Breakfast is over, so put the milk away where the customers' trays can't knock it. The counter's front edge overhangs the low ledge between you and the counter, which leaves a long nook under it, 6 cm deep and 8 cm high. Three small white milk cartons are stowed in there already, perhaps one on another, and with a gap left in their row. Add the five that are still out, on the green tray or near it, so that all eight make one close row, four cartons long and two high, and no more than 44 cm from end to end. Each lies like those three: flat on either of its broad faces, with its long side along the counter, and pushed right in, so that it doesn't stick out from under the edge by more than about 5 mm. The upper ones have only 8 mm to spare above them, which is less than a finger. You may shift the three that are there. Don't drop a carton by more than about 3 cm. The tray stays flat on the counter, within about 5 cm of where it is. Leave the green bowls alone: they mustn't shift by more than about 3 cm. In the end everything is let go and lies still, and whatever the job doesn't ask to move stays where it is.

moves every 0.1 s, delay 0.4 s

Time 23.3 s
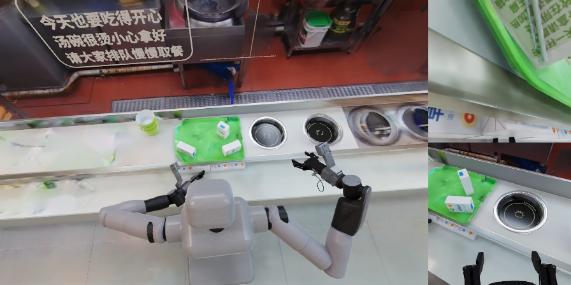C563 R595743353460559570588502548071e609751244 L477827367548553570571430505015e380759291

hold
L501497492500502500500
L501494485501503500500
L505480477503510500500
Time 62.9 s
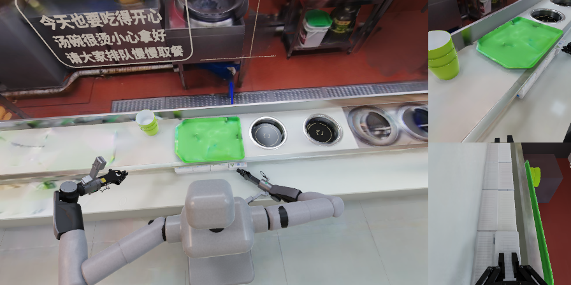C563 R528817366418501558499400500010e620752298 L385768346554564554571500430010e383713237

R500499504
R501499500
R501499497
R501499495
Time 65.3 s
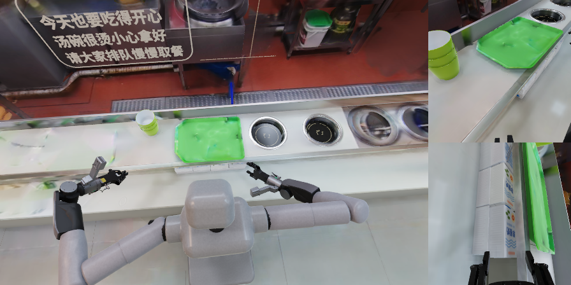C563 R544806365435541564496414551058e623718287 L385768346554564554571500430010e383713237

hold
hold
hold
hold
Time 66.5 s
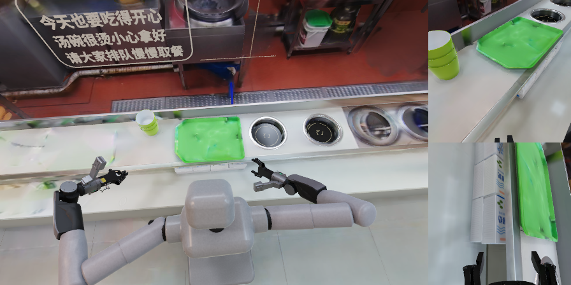C563 R549801366438548562497419559070e621707283 L385768346554564554571500430010e383713237

hold
hold
hold
hold
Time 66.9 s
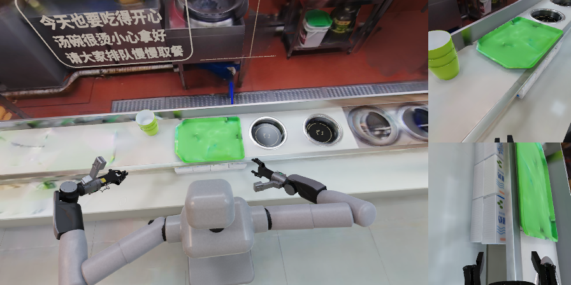C563 R549801366438548562497419559070e621707283 L385768346554564554571500430010e383713237

done
